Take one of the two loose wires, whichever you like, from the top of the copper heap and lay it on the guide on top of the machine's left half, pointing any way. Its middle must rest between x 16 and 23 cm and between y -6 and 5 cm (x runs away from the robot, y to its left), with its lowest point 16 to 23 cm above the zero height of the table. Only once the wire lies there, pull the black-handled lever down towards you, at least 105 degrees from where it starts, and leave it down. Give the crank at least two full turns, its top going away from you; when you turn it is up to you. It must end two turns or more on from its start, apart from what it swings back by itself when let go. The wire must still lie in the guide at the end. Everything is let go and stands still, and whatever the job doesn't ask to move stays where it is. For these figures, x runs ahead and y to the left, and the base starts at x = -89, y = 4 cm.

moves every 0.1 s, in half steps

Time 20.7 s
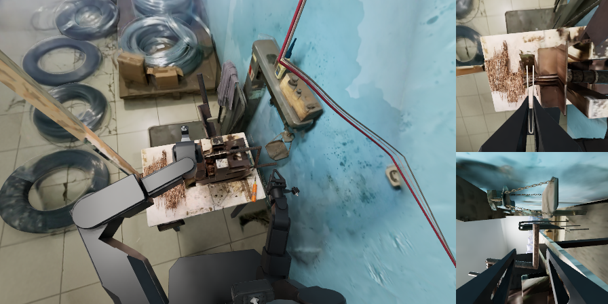C562 R584722340500515599503599485050e586748225 L485687336496596527599499516007e433639273

L535494534504494502500e550472523
L514506524502494500500e529478511
L504508521504496504500
L510516517
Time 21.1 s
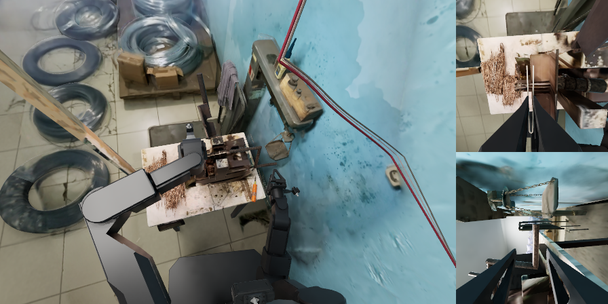C562 R585722340500515599503599485050e586748225 L488689339495596529598500519007e439637276

L515520512502498500500
L513524509
L511524509e515502510
L513518511e517496508
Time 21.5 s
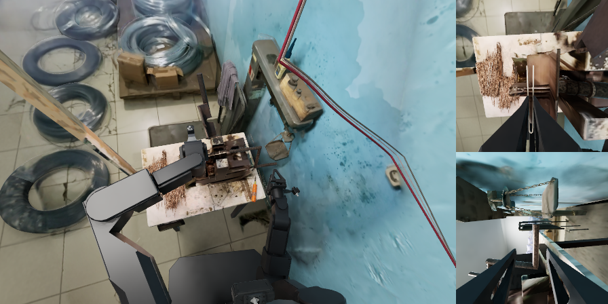C562 R585722340500515599503599485050e586748225 L489694340495596528598499520007e440638277

L509512511
L511502515
L511502511
L509498511
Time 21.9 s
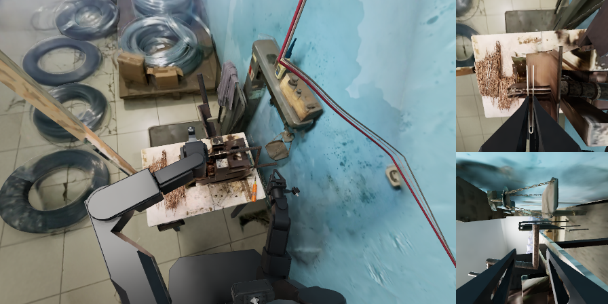C562 R585722340500515599503599485050e586748225 L489695340495596528598499520007e440638278

L509498511
L507498511
L509498509
L509498509
L507498507
L504498504
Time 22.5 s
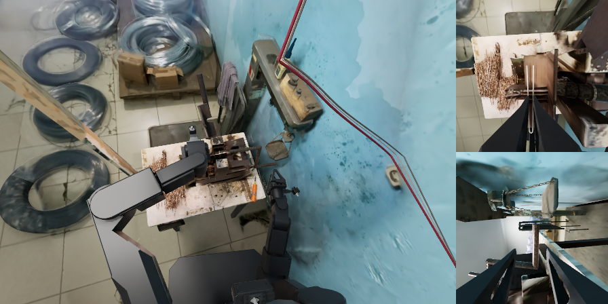C562 R585722340500515599503599485050e586748225 L490695341494596529598500520007e442638278

hold
hold
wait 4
L506506503
L512508503
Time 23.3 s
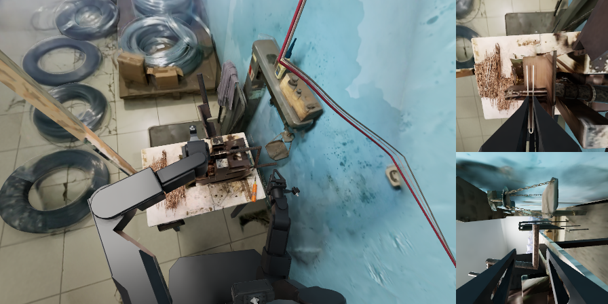C562 R585722340500515599503599485050e586748225 L491694341494595529598500520007e442638278

L510508501500498500514
L504506498498498500514
L500504500498500500509
hold
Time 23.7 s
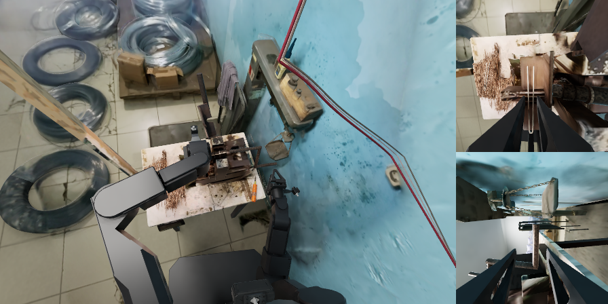C562 R585722340500515599503599485050e586748225 L492695342494595529598500521019e443638279

hold
hold
L500462498
L500422498
L495390512522500504500
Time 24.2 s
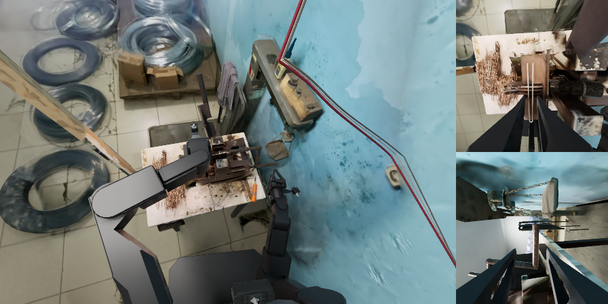C562 R585722340500515599503599485050e586748225 L492688342494595529598500521019e444634278

L490386519538498506500
L491410513537502508500
L495414512537504508500
L490418521538504500540
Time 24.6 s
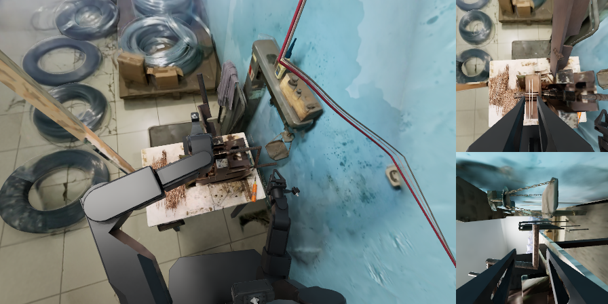C562 R585722340500515599503599485050e586748225 L491671347489584553598500521026e443628276

L491430527535508491540
L491452533532512485527
L490468539532512483507
L490484541528510483500
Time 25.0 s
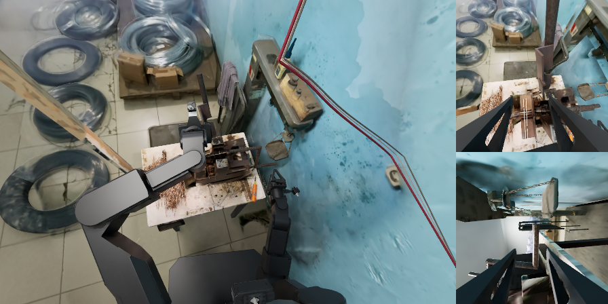C562 R585722340500515599503599485050e586748225 L492660356501568573599488510059e437633274

L492480543528510483500
L489472549530510481500
L479474552530508481500
L470478555528504481500
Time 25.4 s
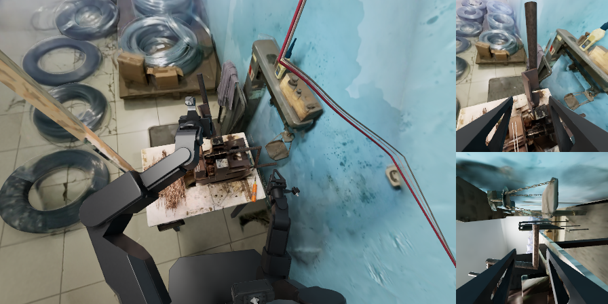C562 R585722340500515599503599485050e586748225 L495654365517548586597476494059e434644275

L472478554528506481500
L475488534515500489500
L471492529513498491500
L485480533519504490500
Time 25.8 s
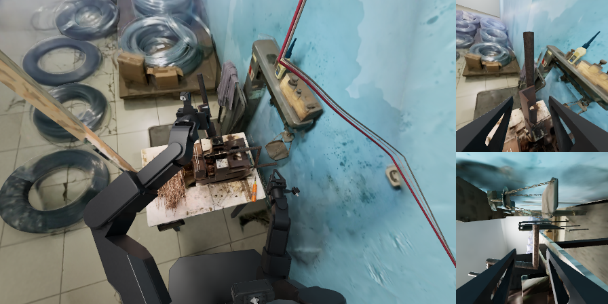C562 R585722340500515599503599485050e586748225 L494650373525532591594470485059e433651275

L480490534515504487500
L480500522509500493500e498528500
L482496518507498493500e500524500
L494490518509502493500
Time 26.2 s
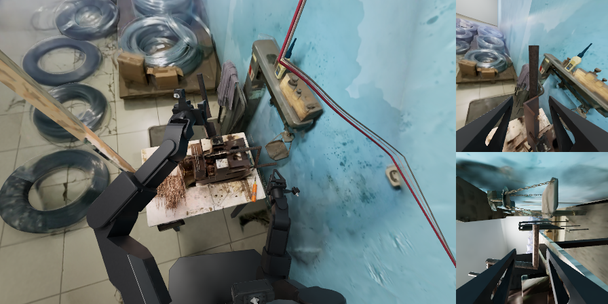C562 R585722340500515599503599485050e586748225 L491648377528523593592467481059e432655275

L498492518509504493500
L496496516507502495500
L492500515507500495500
L496496516509502495500
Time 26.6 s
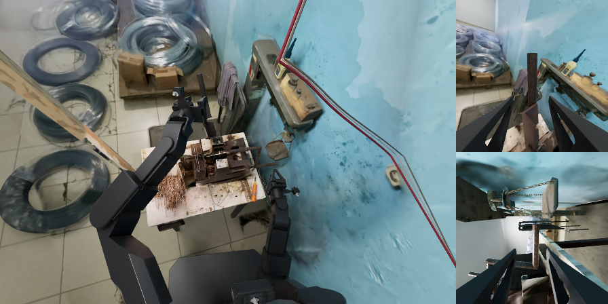C562 R585722340500515599503599485050e586748225 L492646380531516594591466476059e433657275

L497496514507502495500
L493498509
L493498505
hold
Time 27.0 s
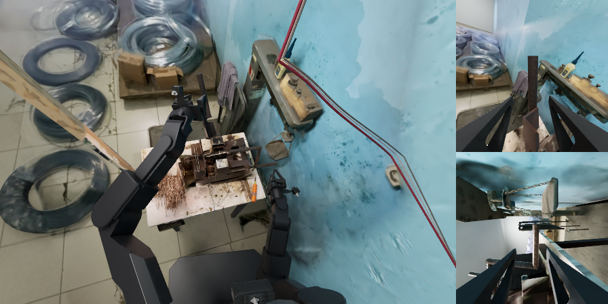C562 R585722340500515599503599485050e586748225 L491646382531514594590465475059e433658276

hold
hold
hold
hold
hold
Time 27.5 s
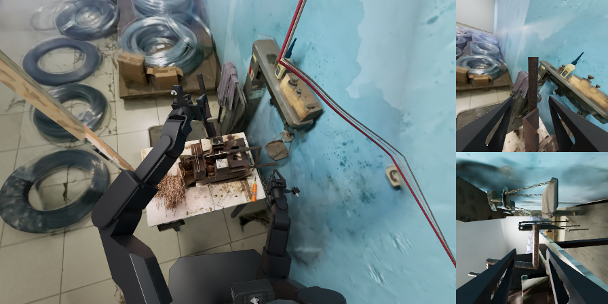C562 R585722340500515599503599485050e586748225 L491646382531514594590465475059e434658276

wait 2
L509506527
L520510556
L516512560
L510508561
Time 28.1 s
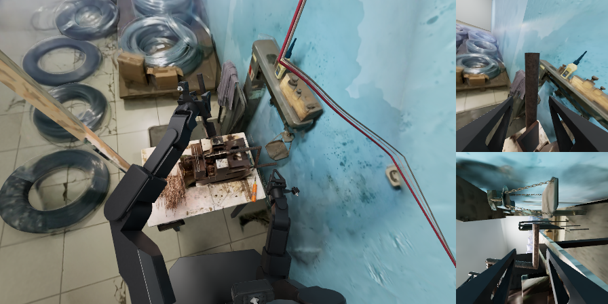C562 R584722340500515599503599485050e586748225 L496649390533514593589463474059e442658281

L505498567
L504496561
L497498534500496502472
L485494511500496502472
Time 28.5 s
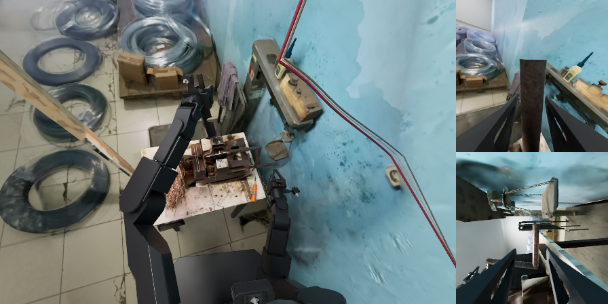C562 R585722340500515599503599485050e586748225 L499650399533514593589462474039e451655285

L488490503502496502484
L490486499
L490486499
L492486499
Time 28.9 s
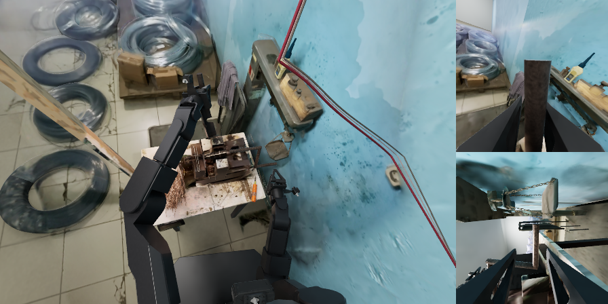C562 R585722340500515599503599485050e586748225 L498650400532514594589463475030e450655285

L511472475505510509500
L521462450507518513500
L522456436509522515500
L531456431512526519500e454502477
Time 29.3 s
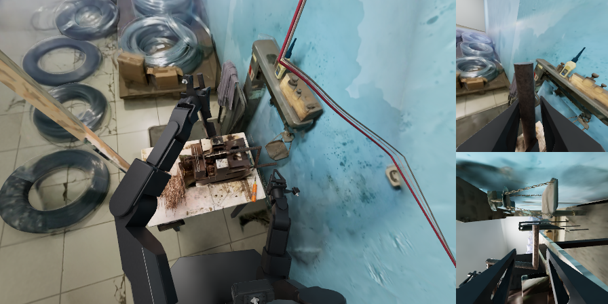C562 R585722340500515599503599485050e586748225 L498646393539516591590472467031e444654282

L548452424516530524500e460502480
L549460435513524511500
L551468433516526516500
L554474423518530522500
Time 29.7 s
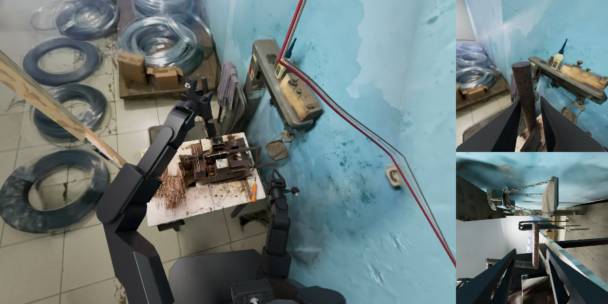C562 R584722340500515599503599485050e586748225 L501641382548515586588487454031e437654278

L549480439512522515500
L553486437514522520500
L558490426519526526500
L566494410523532531500
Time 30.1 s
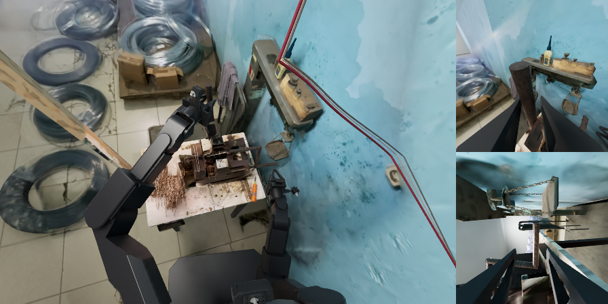C562 R584722340500515599503599485050e586748225 L504639373554514583583505444031e432652274

L568502409523532531500
L570512411523530529500e481508486
L570518411523530531500e485512488
L570522413521532526500
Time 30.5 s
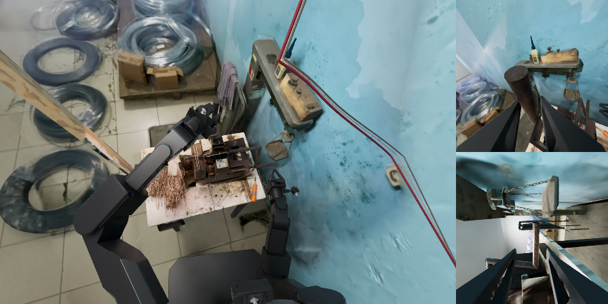C562 R584722340499515599503599485050e586748225 L511638360563513577571532437031e427651271

L563532416521532526500
L550544423521524528500
L542550426523520529500
L538554426523520527500
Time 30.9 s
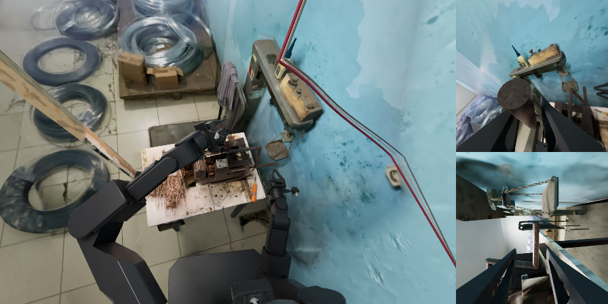C562 R584722340500515599503599485050e586748225 L519642348570511571553557438031e425651269

L536558429521518526500
L535566433521518526500
L533568433521518526500
L529574437521518526500
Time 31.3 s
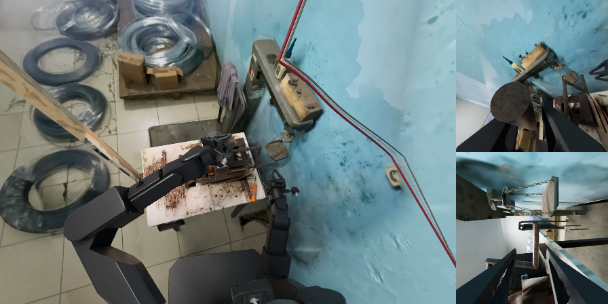C562 R584722340500515599503599485050e586748225 L524650338574511566535578448031e422652267

L526574440521518526500e491534493
L522578446520516524500e493538493
L519574450522516520500
L515572455524514521500
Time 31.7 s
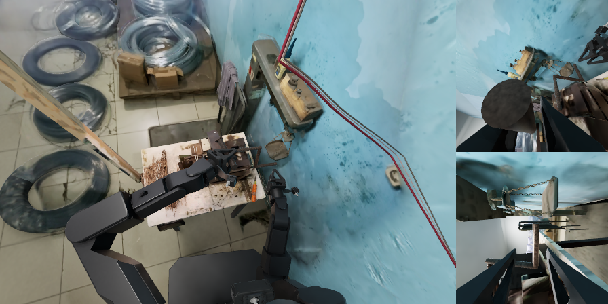C562 R584722340500515599503599485050e586748225 L528661330578511562515592464031e422657266

L512580457522514522500
L512582461518514520500
L507572469514510516500
L502562476511508513500
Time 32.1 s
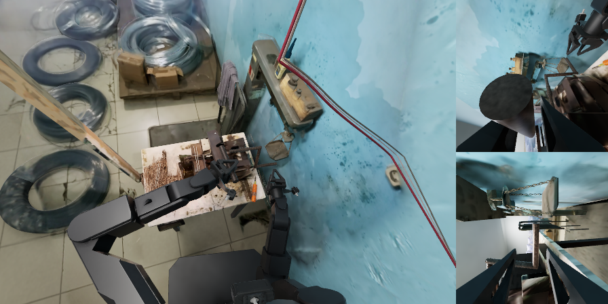C562 R584722340500515599503599485050e586748225 L531672325581512557500598480031e421660266

L500542482503506508500
L497536486501504506500
L499534488506504505500
L499540486504504504500
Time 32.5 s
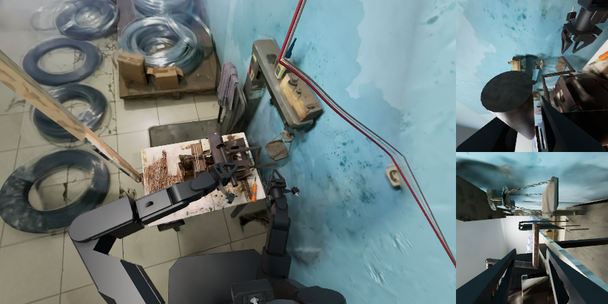C562 R584722340500515599503599485050e586748225 L531676324582512556495599487031e421661266

L499540486501504506500
L497532488503504506500
L497530488504502504500
L497532488502502504500e497524494
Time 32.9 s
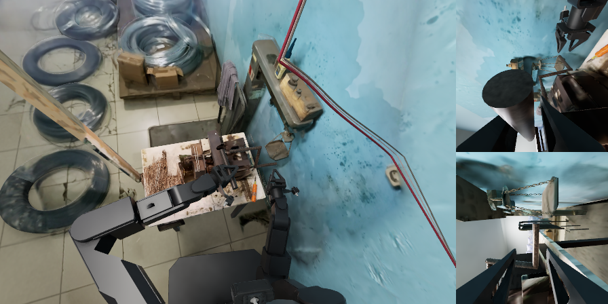C562 R584722340500515599503599485050e586748225 L532679323583512555490599492031e422663266

L499534486500504504500
L497522490
L497508494
L496506496
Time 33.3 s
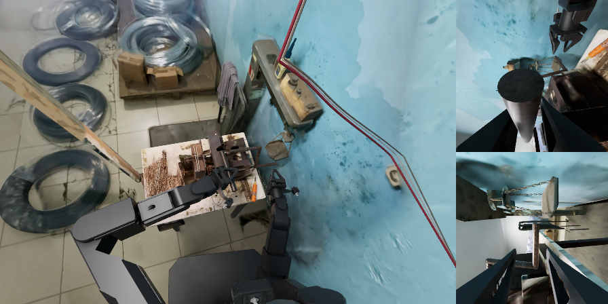C562 R584722340500515599503599485050e586748225 L532683323583514554488599492031e422664266

L496506496
L496506496
L496504496
L496502498
hold
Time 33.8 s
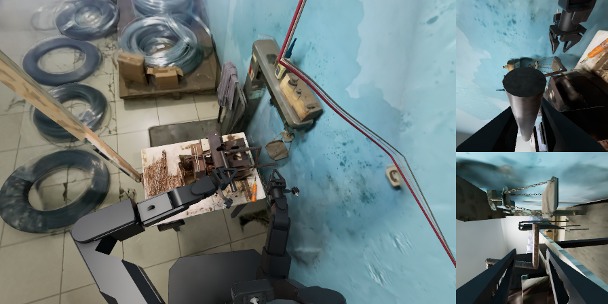C562 R584722340500515599503599485050e586748225 L532683322583514554489599492031e421665265

hold
hold
L476498481500500500519
L449494467500500500519
L443490464500500500511
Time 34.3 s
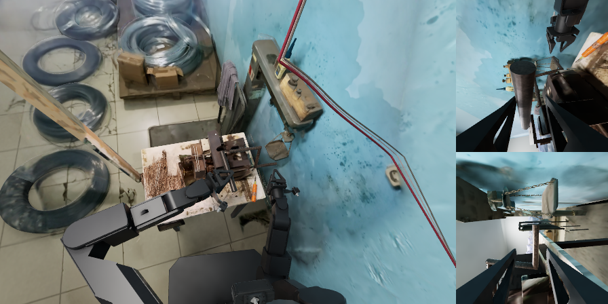C562 R585722340500515599503599485050e586748225 L525683319583514554488599491049e416664260

L449480467
L454472461
L453470465
L451450467
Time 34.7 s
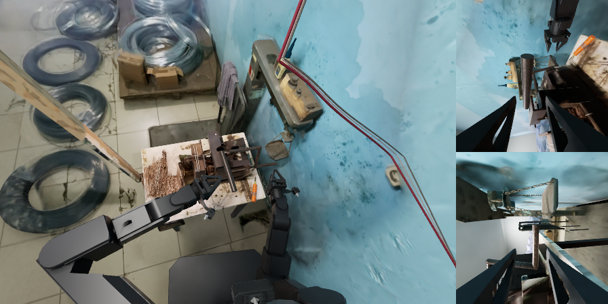C562 R585722340500515599503599485050e586748225 L515681312583516553488599489049e408661249

L451428463
L445406462508500499500
L443408462508500499500e464464422
L468442477506500501500e480484454
